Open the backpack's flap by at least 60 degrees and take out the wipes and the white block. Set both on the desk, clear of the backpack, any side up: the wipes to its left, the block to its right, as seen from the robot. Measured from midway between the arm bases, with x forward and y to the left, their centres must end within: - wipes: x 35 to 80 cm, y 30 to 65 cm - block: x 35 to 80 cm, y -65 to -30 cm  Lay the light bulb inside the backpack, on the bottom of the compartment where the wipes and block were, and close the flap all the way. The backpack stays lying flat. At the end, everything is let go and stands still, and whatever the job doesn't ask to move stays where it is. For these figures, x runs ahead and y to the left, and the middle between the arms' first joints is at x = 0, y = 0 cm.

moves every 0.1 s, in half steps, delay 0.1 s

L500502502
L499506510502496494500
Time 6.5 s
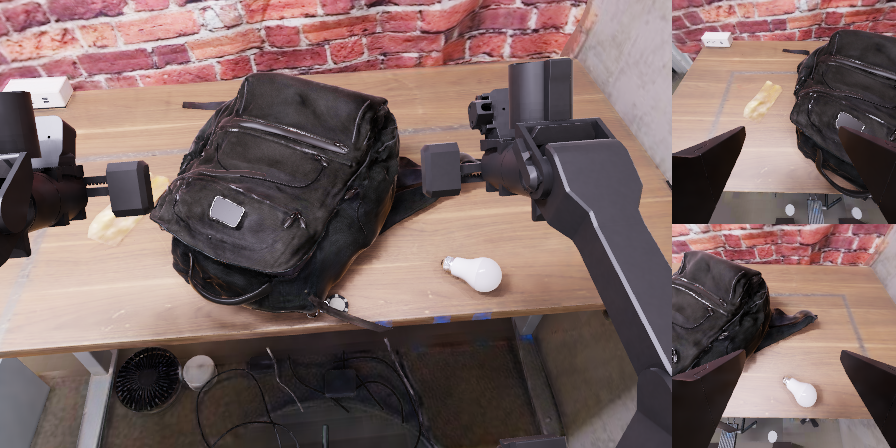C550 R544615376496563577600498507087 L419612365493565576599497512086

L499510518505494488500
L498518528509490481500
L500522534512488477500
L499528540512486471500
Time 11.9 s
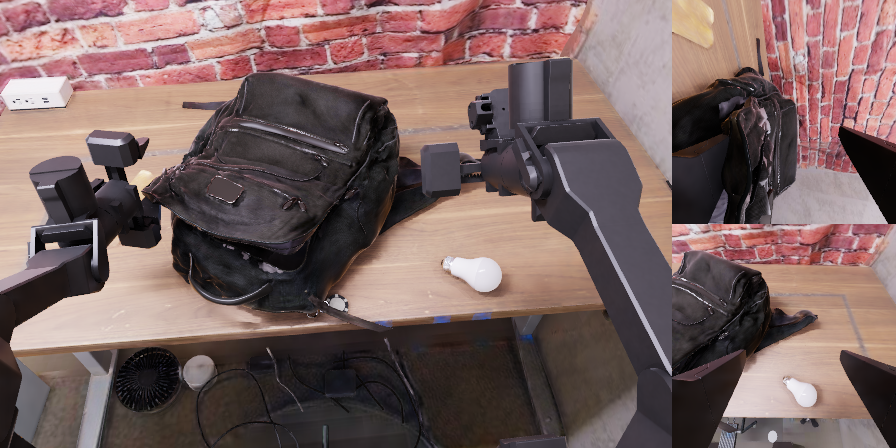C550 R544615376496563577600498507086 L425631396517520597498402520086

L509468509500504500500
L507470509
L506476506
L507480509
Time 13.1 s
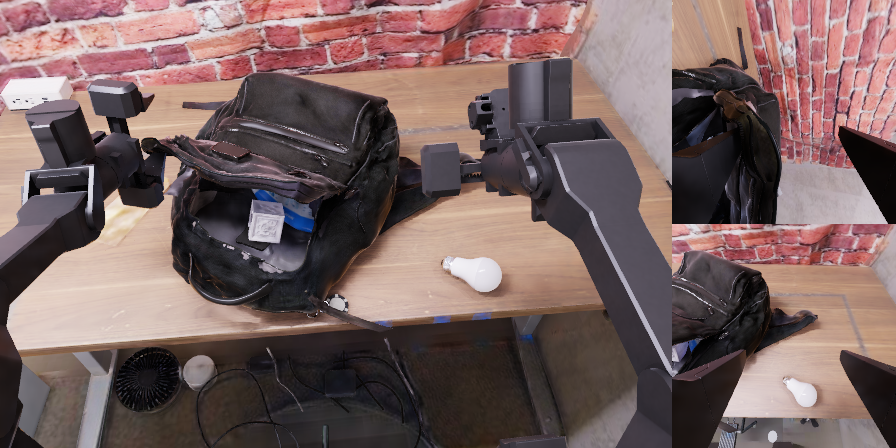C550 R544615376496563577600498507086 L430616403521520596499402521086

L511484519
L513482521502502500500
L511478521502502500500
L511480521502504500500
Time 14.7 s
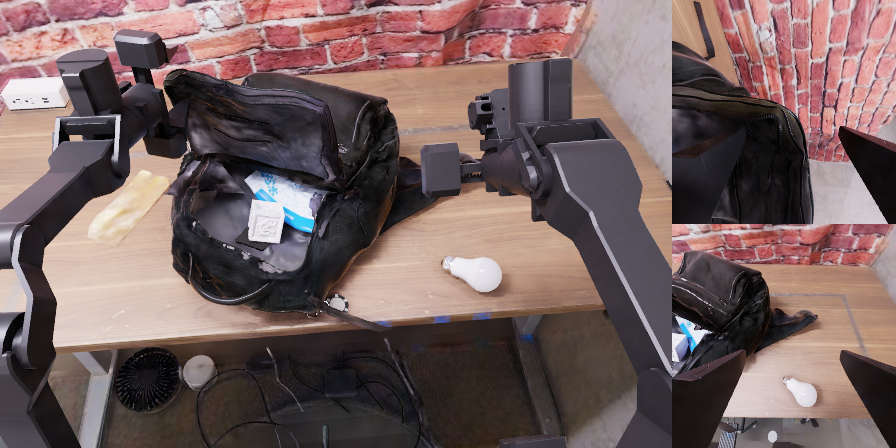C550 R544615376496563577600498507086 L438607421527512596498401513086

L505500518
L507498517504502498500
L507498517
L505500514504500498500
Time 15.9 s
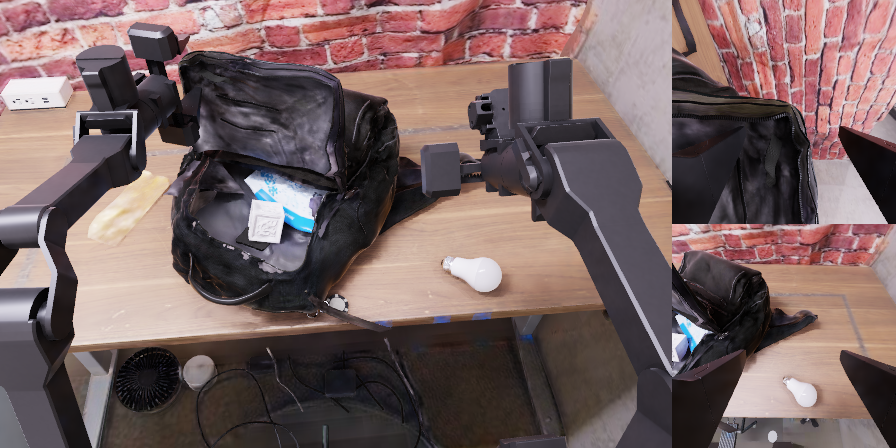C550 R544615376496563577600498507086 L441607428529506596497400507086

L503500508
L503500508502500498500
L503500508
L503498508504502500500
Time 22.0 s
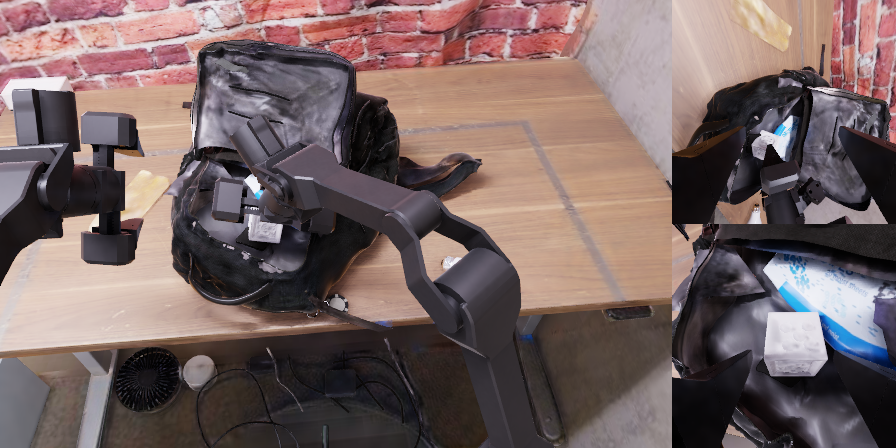C550 R466658389471583548595529506074 L429622374509568573503427568086

R496510506
R496510506
R496508506
R496508504
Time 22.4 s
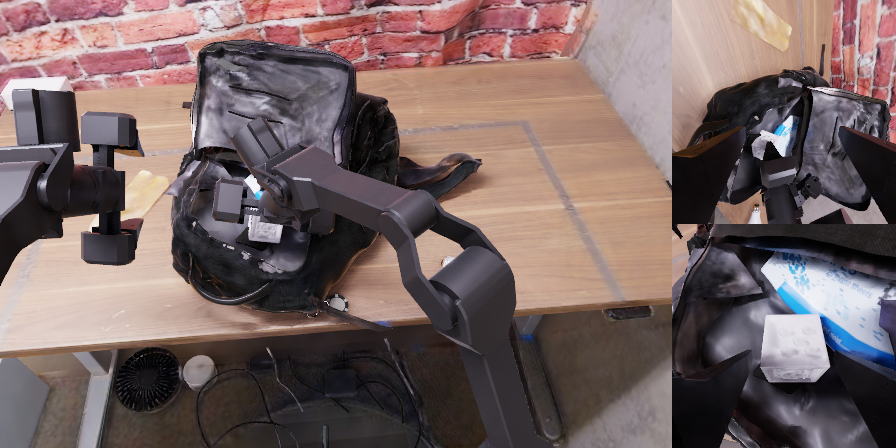C550 R466660390472583548595529506074 L429622374509568573503427568086

R496510504
R498510504
R498508506
R496508504
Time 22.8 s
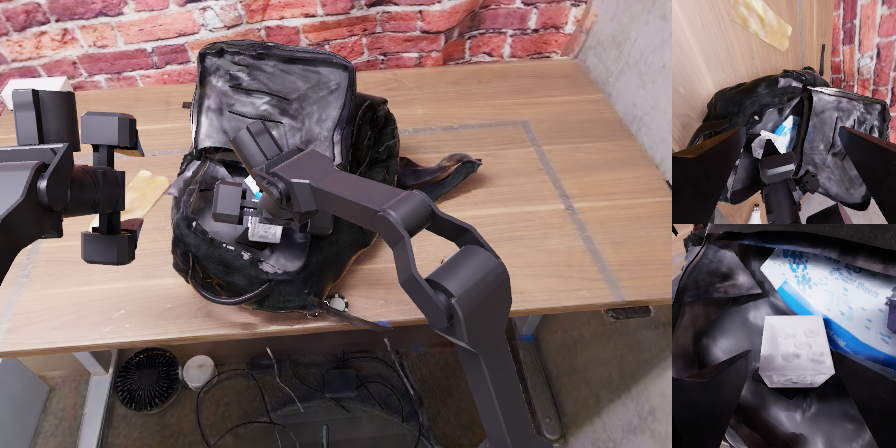C550 R465661391472583548595529506074 L429622374509568573503427568086

R498510504
R498510504
R498510506
R496508506
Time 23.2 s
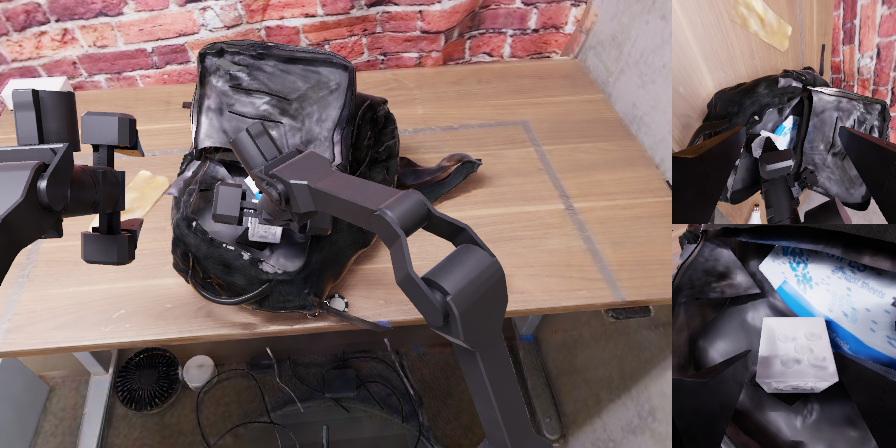C550 R465663392472583548595529506074 L429622374509568573503427568086

R498506502
hold
hold
hold
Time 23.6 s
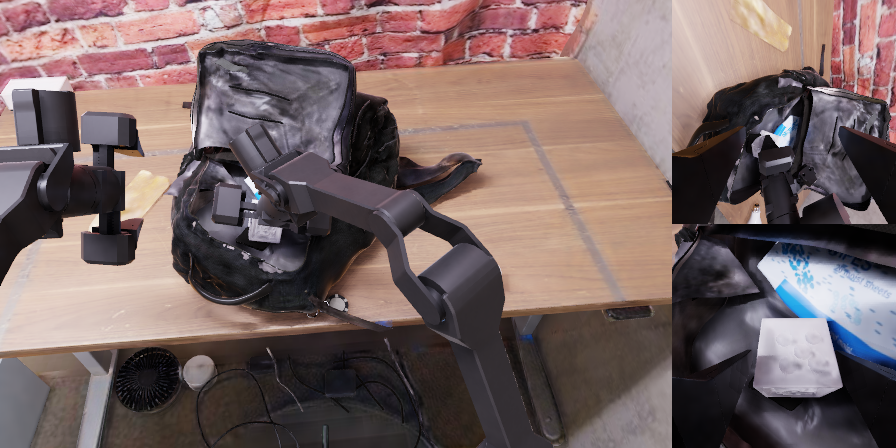C550 R464664393472583548595529506074 L429622374509568573503427568086

hold
R500500500500500498494
R500500500500500498494
R500500502500500500488
R500500500500500500488
R498500500500500500488
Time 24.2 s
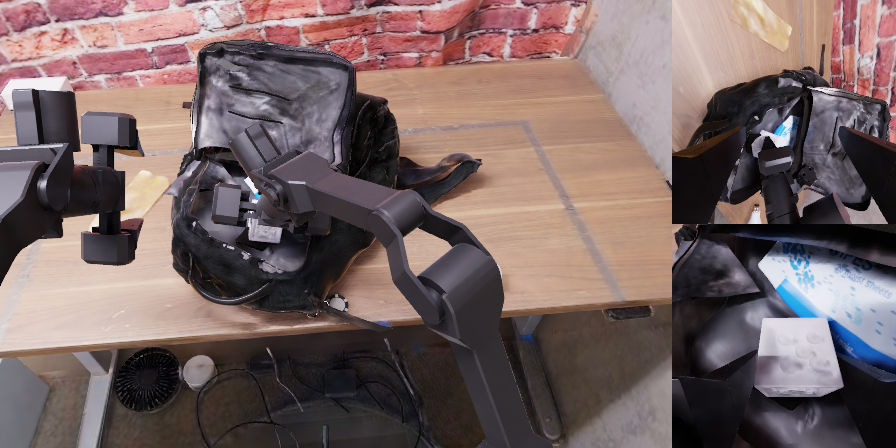C550 R464664393472583548596529506057 L429622374509568573503427568086

R500500500500500500488
R500502500500500500488
R500502498500500500488
R500500500500500500488
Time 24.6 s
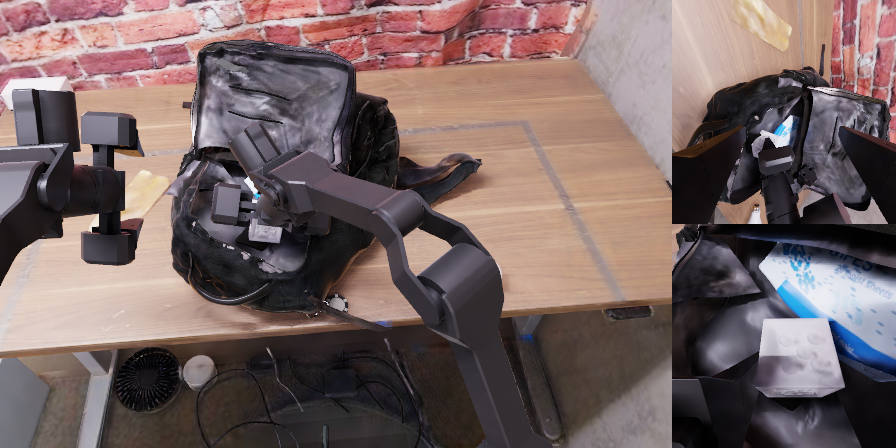C550 R464664393471583548595529507049 L429622374509568573503427568086

R500502500500500498494
R500502500500500500494
R502492494500500500494
R507480490500500500504
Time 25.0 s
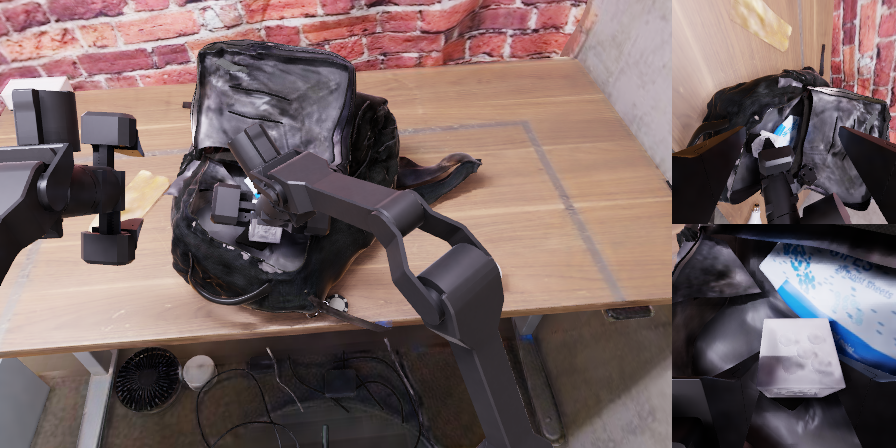C550 R464663393472583548595529507049 L429622374509568573503427568086

R507472488
R507470490
R504478494
R504478494
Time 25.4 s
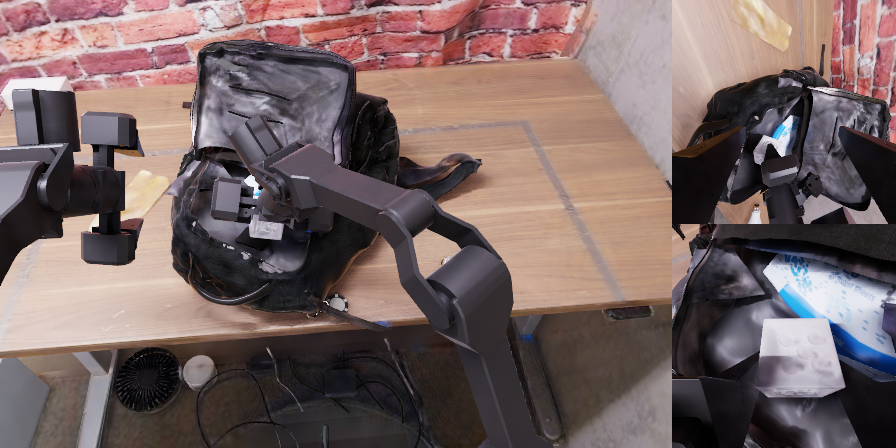C550 R465659391472583548595529507049 L429622374509568573503427568086

R507476492
R507472490
R505470488
R505478492
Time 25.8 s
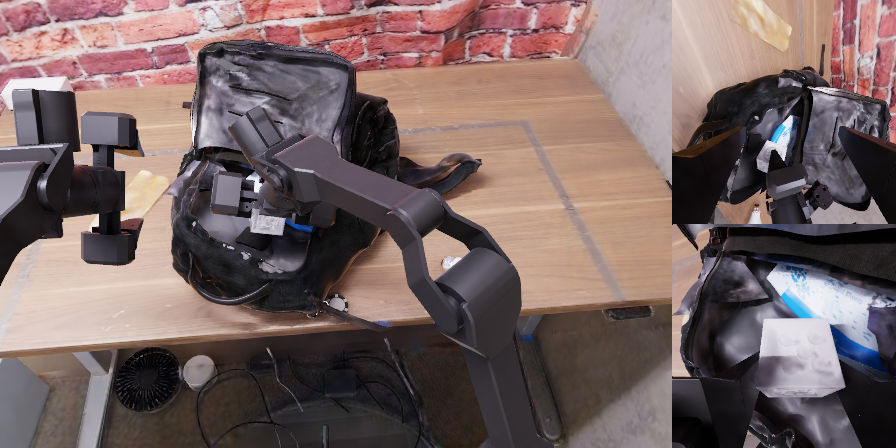C550 R466654389472583548596529507049 L429622374509568573503427568086

R502488496
hold
hold
hold
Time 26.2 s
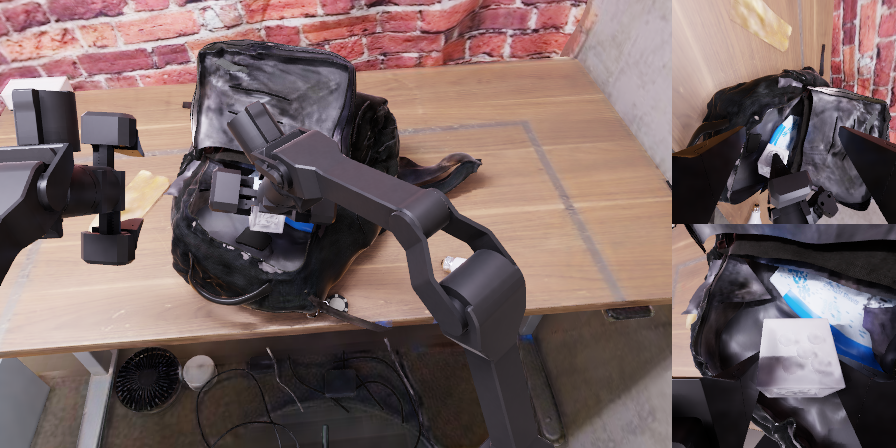C550 R467652388471583548596529507049 L429622374509568573503427568086

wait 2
R506494496500498498500
R523480488506492496500
R546460475514486497500
R565448464520480495500
R577448453523476494500
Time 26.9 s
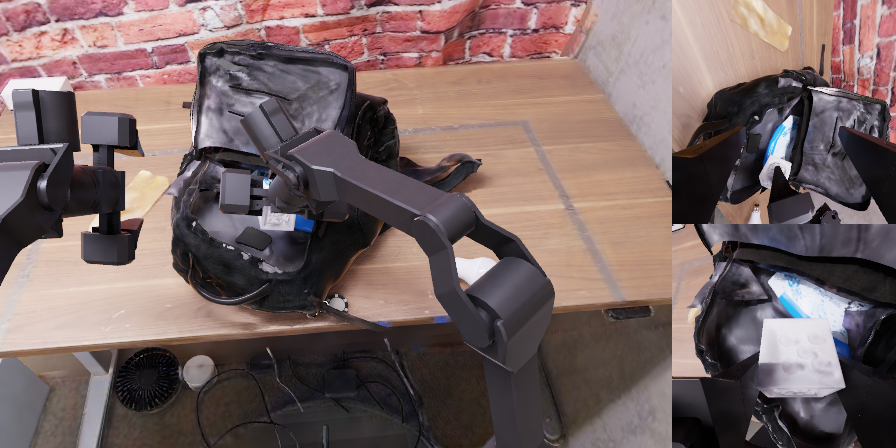C550 R473646385470580551595526515049 L429622374509568573503427568086

R582456444525476492500
R580468439527476492500
R570478445525480492500
R555488456519484491500
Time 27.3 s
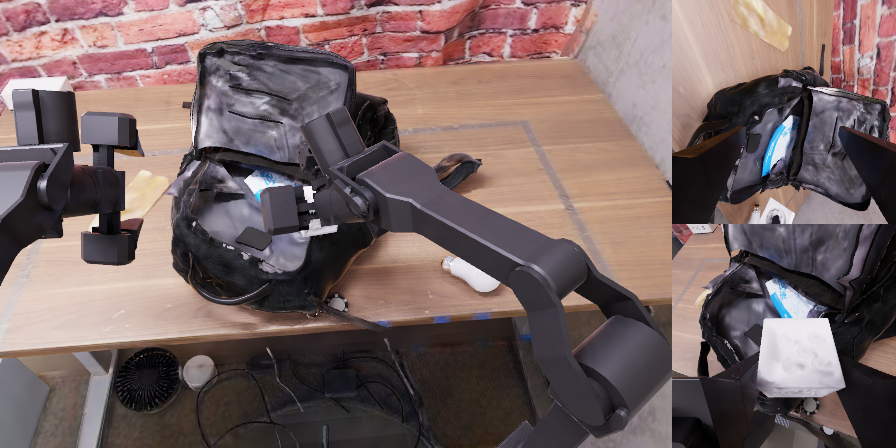C550 R489638375465573559593517534049 L429622374509568573503427568086

R532496472512490495500
R511498487506496498500
R502500496
hold
